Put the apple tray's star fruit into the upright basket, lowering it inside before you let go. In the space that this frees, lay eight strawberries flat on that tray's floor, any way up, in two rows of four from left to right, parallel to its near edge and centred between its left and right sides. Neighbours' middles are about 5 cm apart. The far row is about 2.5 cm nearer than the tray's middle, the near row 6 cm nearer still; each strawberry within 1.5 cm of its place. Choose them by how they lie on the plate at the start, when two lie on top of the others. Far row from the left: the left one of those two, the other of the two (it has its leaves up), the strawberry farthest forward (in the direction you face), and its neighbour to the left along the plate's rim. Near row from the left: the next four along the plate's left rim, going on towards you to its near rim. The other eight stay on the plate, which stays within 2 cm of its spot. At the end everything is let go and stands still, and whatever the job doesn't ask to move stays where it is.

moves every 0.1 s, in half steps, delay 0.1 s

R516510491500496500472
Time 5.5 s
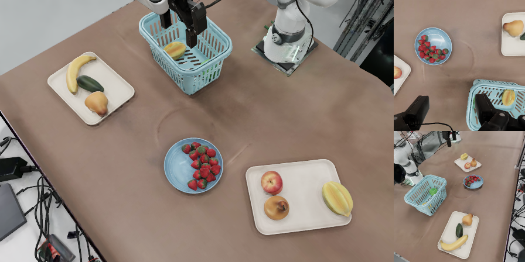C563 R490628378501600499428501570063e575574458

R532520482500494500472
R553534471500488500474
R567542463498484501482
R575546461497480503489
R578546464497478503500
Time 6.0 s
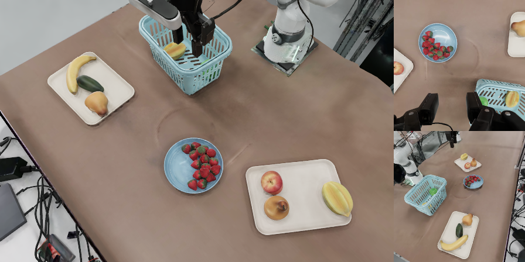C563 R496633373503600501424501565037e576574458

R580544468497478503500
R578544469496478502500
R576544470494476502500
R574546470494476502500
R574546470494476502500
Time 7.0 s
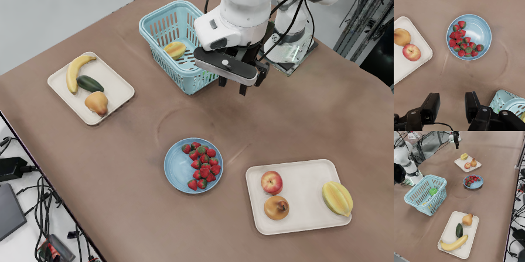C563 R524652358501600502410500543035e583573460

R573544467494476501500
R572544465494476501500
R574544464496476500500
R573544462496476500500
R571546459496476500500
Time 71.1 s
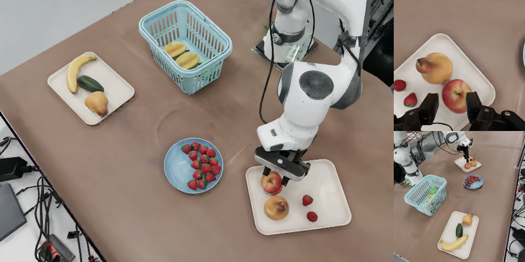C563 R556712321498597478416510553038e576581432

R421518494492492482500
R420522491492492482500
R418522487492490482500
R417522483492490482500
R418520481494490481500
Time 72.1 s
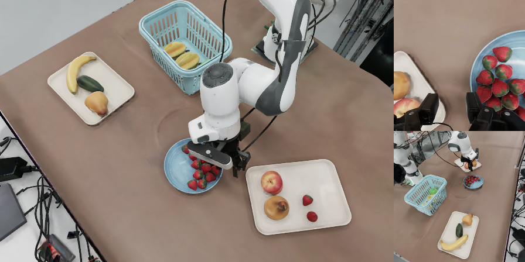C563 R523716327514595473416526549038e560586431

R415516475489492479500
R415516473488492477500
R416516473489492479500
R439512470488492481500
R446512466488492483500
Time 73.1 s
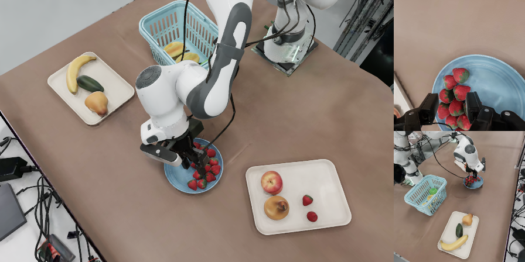C563 R498720330528592471419538545038e544596429

R475506472489496489500
R477504473489496489500
R477504473489496489500
R476504475489496489500
R479504476490496491500
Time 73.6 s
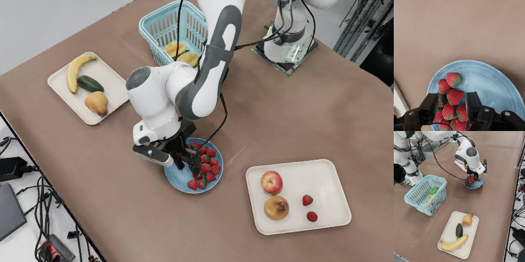C563 R494721330529591471420540544038e541599428

R485502476490496491500
R492502475490496491500
R493500475492496492500
R496500476491496493500
R494500476491496493500
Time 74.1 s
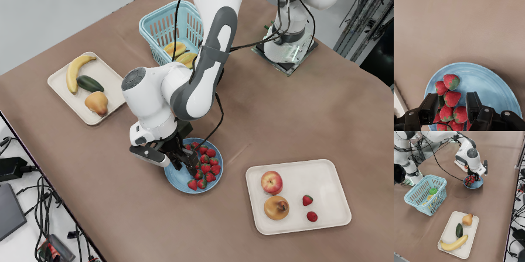C563 R492722329530590470420541544038e540600428

R496502480492498492500
R496502486496498495500
R497502493
R500498496
R504498498
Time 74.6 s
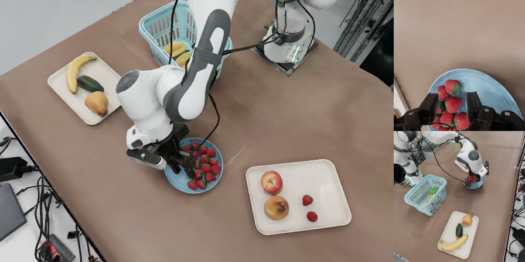C563 R491722327534588468421545541038e537603427

R503496501
R503498503
R502498504
R502498504
R502498504
R502498504
R502498504
R502498504
R508514499
R514530492
R519542488
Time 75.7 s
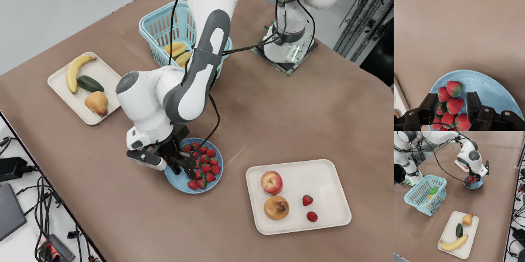C563 R492722326534588468421545541038e537603427

R519550483
R514550481
R509546481
R505538481
R501532482
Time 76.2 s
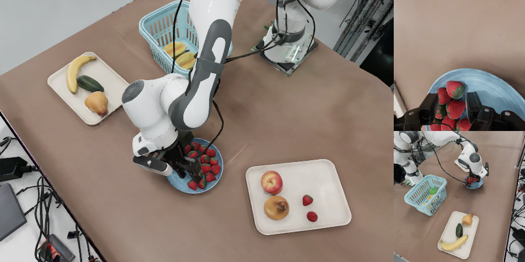C563 R495728325535588469421546540038e537606425

R499528483497504503500
R499528483497504503500
R501528482
R501528482
R500522485
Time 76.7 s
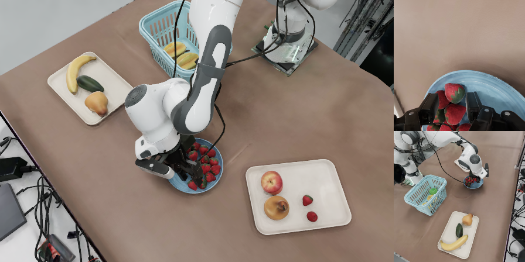C563 R497731324535588469421546541038e536607424

R496518486
R494514487
R494512487
R494512487
R494512487
R496512491
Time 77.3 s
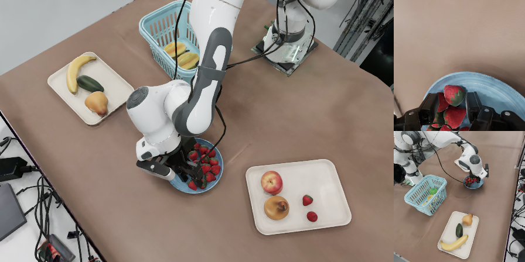C563 R497733323535588468421546541038e536608424

R499510492
R498504496
hold
hold
hold
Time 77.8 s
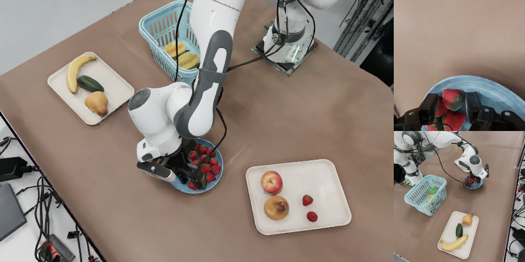C563 R496734322533588467421545541038e536608423

R500500500500500500461
R500500500500500500461
R500500500500500500464
R500500500500500500471
R500500500500500500474
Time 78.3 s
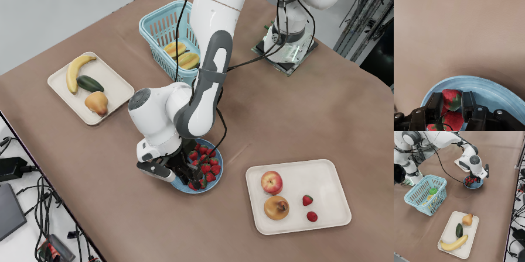C563 R496734322533588467421545541026e536608423

R500500500500500500475
R500500500500500500475
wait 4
R499494503
R498488505
R495474509
R494462511
R493448514
R494438518
R500448520
R503460523
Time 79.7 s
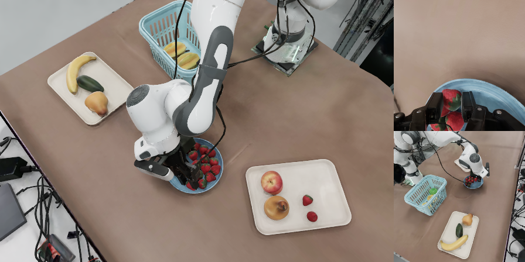C563 R495729321532588466420544541025e537607424

R508476523
R508484523505500496490
R508488523505500496490
R508486523505500496490
R507488521
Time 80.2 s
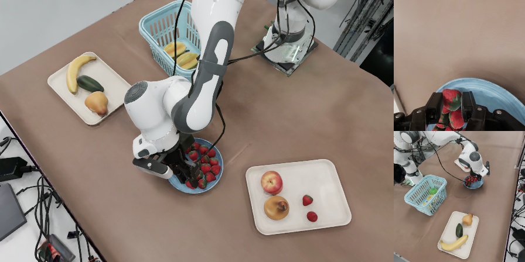C563 R495727321533588466420545540025e537605425

R505488517
R505492511
R503498507
hold
R500504500
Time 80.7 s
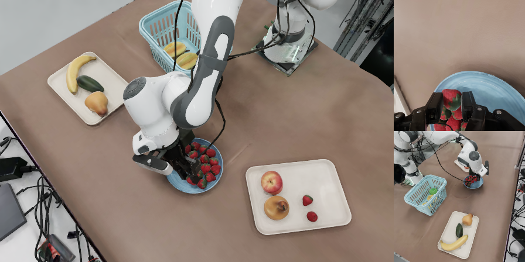C563 R495725324534588467421545541025e538604426

R497504499
R497502497
R497502497
R497502497
R497502497
R497502497
R497502497
R497502497
R515490496500498504490
R535478496501498506490
R561470496502496510490
R582462499504494514490
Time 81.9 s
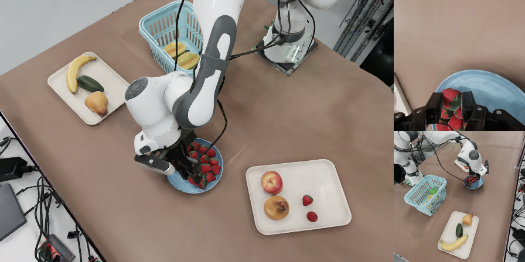C563 R497724323533589468420545541025e540602426

R595462503504494515490
R601464507503492518490
R601468511503492518490
R600470516503494518490
R597472517505494517490
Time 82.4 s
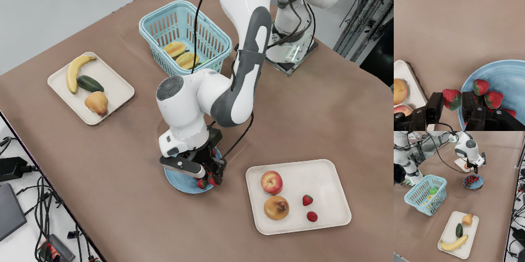C563 R514718321527592471415537537025e550594427

R596472516505494517490
R595472514505494517490
R595472514503492518490
R594472512503492516490
R594472512503492516490
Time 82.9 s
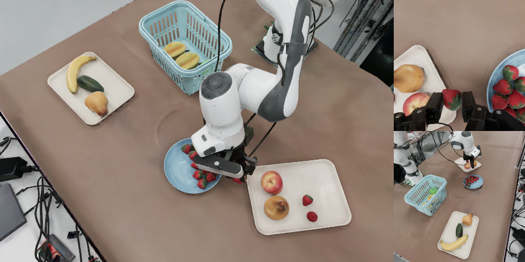C563 R532714322520595476410527534025e561587430

R592474513503494516490
R593476510503494518490
R593478510503492516490
R595480507503492516490
R595484507504492515490
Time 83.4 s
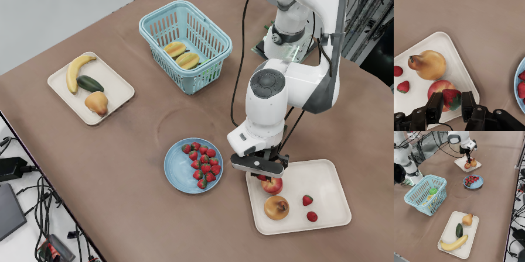C563 R550709322512597480406518530025e570582433

R594486506504492515490
R593492504504492515490
R595496503504492514490
R592508502504492514490
R592516502504492514490
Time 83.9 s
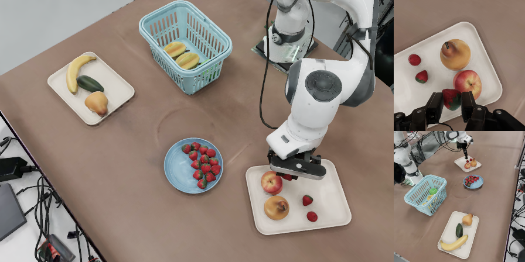C563 R568708322503599484404508526025e577581434

R583534501506492513490
R578548499506492513490
R563570495506492513490
R551584491507492510490
R531570487503494507490
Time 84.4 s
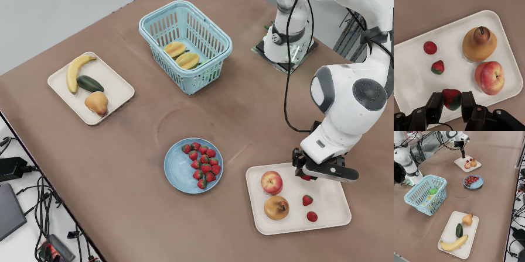C563 R582714323495599488402497521025e580582431

R518566481502496506490
R508558477502496506490
R506554478502496504490
R508550477502496504490
R508538479
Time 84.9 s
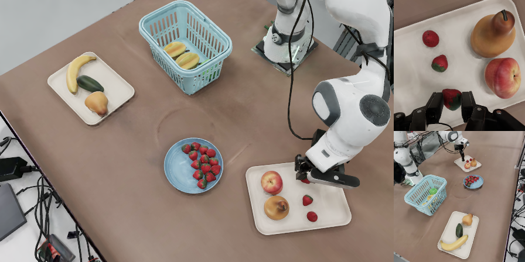C563 R585725324491599491402492518025e581586424

R507532480
R507528480
R505528481
R505528481
R506530482
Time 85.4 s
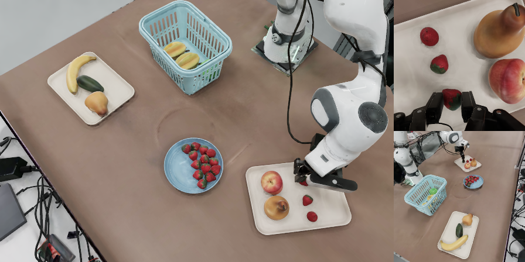C563 R585729324490599492402491517025e580588420

R506530482
R506526482
R506520482
R506514482
R506510482
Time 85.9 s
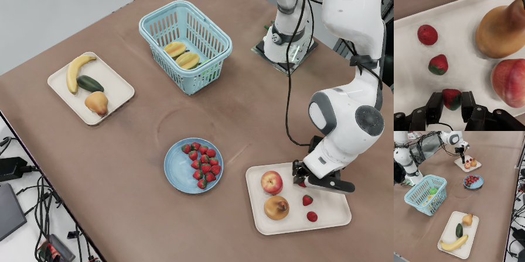C563 R585732323490599492402491517025e580589418

R506508482
R505508487
R503508492
R502506495
hold
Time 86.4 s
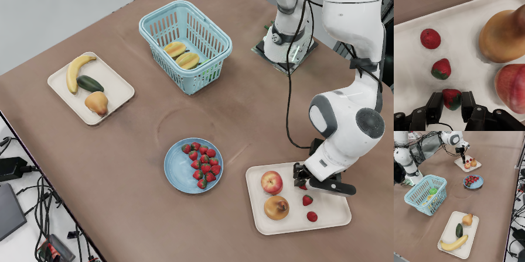C563 R586733321490599491402492517025e580590417

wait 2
R499496503
R499498503
R499498503
R499498503
R499498503
R499498503
R499498503
R499498503500500500516
R499498503500500500516
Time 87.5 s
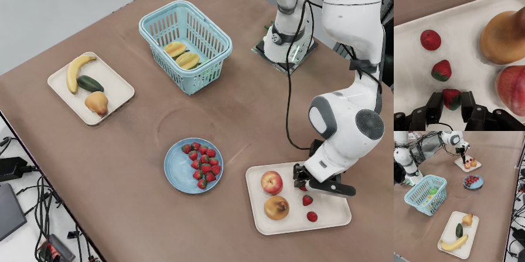C563 R586734321490599491402492517025e580591416

R499498503500500500516
R499498503500500500511
R499498503
R499498503
R501498502
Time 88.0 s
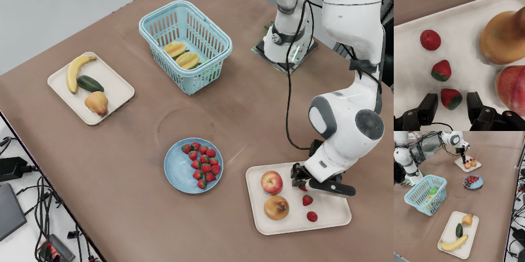C563 R586734321490599491402492517041e580591417

R501498502
R501498502
R501498502
R502498504
R502498504
R502478506
R506456508
R507430510499498498500
R509412516
R499404522501496491495
R485404526501494487495
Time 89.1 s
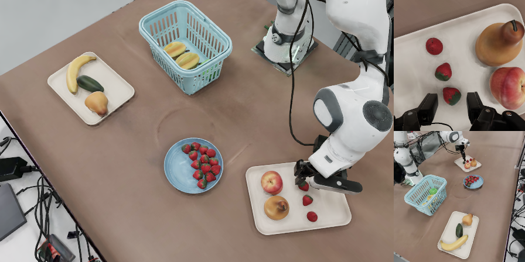C563 R586724320490599488402492517040e581587422

R457418527499492483500
R437434527499492483500
R424454526498492481500
R421468525498492481500
R422480520498490481500
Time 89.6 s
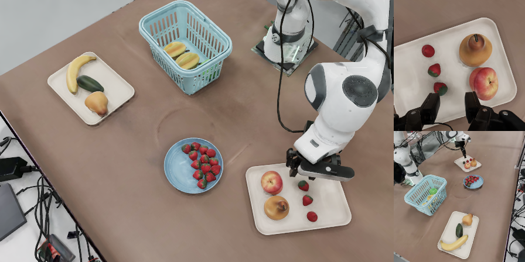C563 R576710322498599485401500516035e579581433

R423484518496490480500
R424488515496490480500
R425490513496490480500
R424492511496490480500
R424494506496488480500
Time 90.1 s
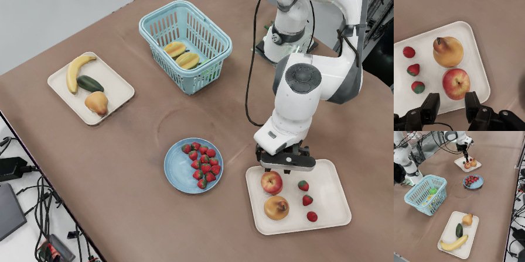C563 R557708326508598482401510513035e575580437

R425494502493488479500
R422496496493490479500
R420504491492490477500
R418510485492490477500
R416516482490490476500
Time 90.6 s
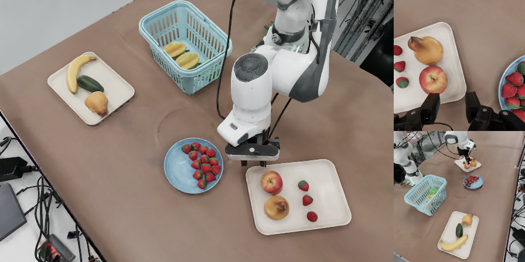C563 R541706330517596479402519509035e569580438

R414520478490490476500
R415524475490490476500
R418526472490490476500
R443520468489490481500
R451522467490490482500
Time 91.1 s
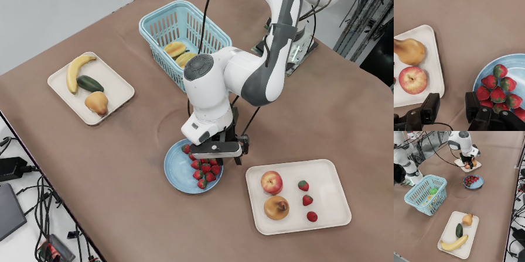C563 R524709331526594476404528506035e560584435

R459522465490492482500
R462520468491492484500
R463518470491494484500
R470520471492494486500
R478518470492494486500
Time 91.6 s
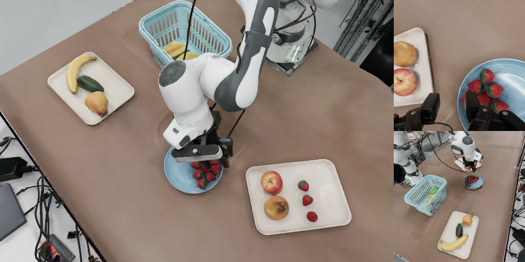C563 R515713330531592475406533503035e553589432

R485518470493494488500
R487518471491494489500
R488518472491496489500
R487518475491496489500
R488514477493496490500
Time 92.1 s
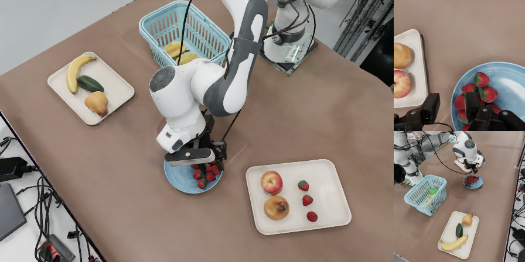C563 R512716329534590474407536502035e549592430

R492510477493496490500
R497506477494496492500
R498504479492496492500
R498502481492496492500
R500502480492496492500
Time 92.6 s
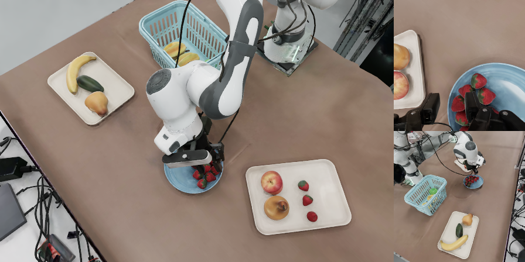C563 R511717328535590474407536502035e547594429

R499502483495496493500
R499504487496498495500
R499502492
R503500497
R504498498
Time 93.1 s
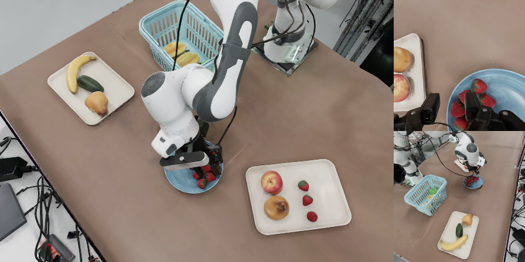C563 R511718326538588472408539499035e546596428

R504496500
R504496500
R503496503
R502498504
R500498504
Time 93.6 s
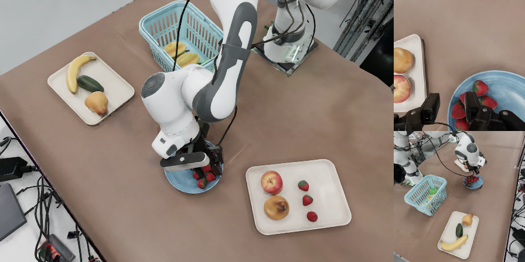C563 R511718325538588472408540499035e545596428

R500498504
R500498504
R502498504
R502498504
R508514499
R515530496
R522544491
R523558483
R519560479
R515560478
R510550478
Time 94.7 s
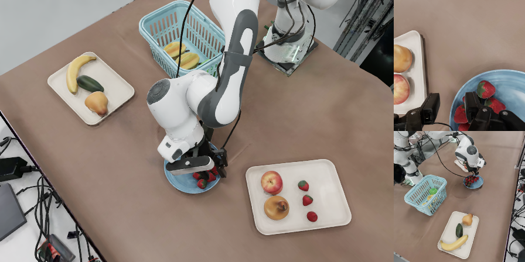C563 R515723325540588473409541499035e544597427

R507544482
R502530484
R498522486
R497516488
R497516488
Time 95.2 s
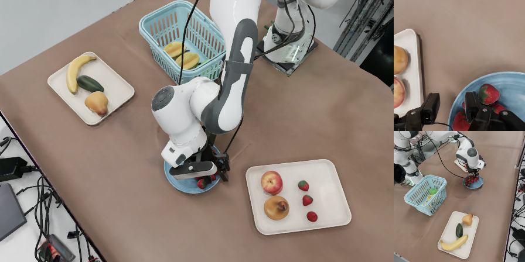C563 R517728324539588473409541499035e544600425

R497516488
R497516488
R493516490
R487512495
R480508500
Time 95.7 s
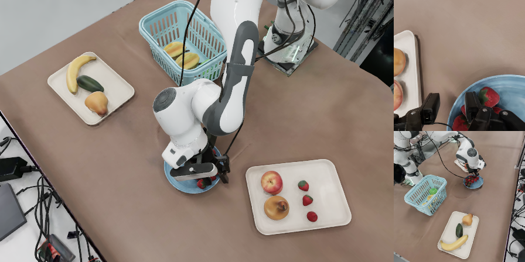C563 R517729323538588472408540499035e543600424

R472504501
R468502501
R466500502
R470500502
R477498501
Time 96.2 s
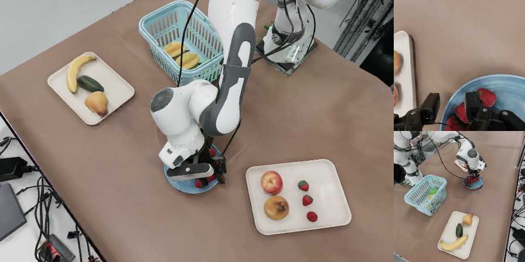C563 R514730323537588471408539500035e543601424

R484498503
R486498504
R488486507
R485472511
R480458515503498501505
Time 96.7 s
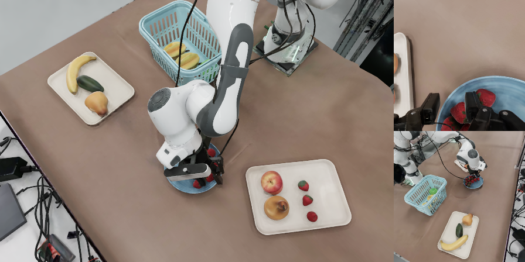C563 R512729322537588471408539500035e542601424

R478446520502498504505
R468452527503504516500
R461464532502508525500
R468478533504508524500
R476490534505510526500
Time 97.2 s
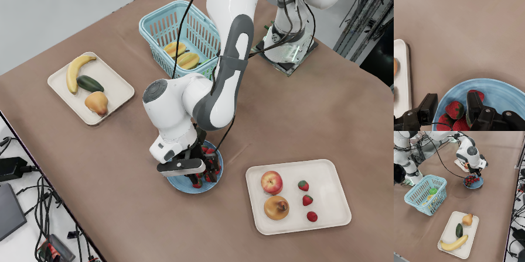C563 R506723322531589468406533501041e544599426

R479494533504510524500
R480496530504512524500
R483494531503512523500
R483492531503510523500
R482490529502510521500
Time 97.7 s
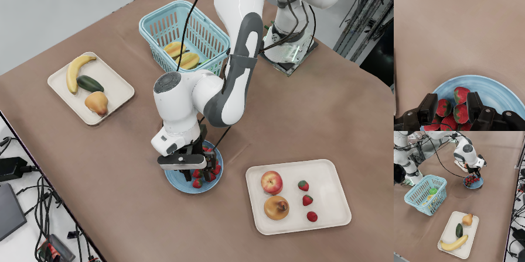C563 R501724324518592465402521505041e547596427

R482490529502510521500
R488490527503510516500
R493488525505506511500
R499488522506504508500
R500488520505504507500
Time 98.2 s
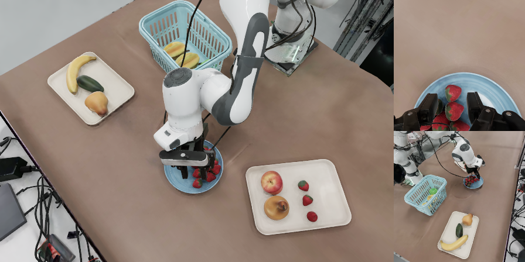C563 R499724325510593464401514509041e549594427

R499488518504504505500
R501488517504504505500
R502490514504504505500
R502492510
R502496506
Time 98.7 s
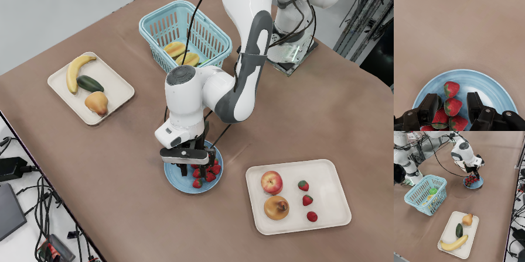C563 R498723327507594466401511511041e550593428

hold
hold
R497504499
R499504498
R498502496
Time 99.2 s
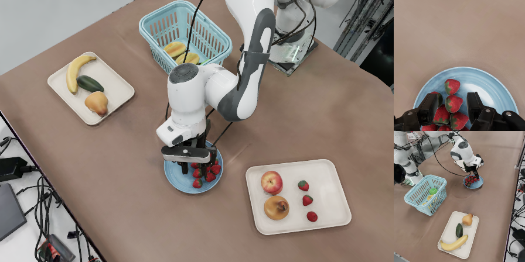C563 R499723328506594466401510511041e552592428

R498502496
R498502496
R498502496
R498502496
R498502496
R504502494510506498495
R511500489520514496495
R514514483521516493500
R514528477517512493500
R507544480511508495500
R498552486509504496500
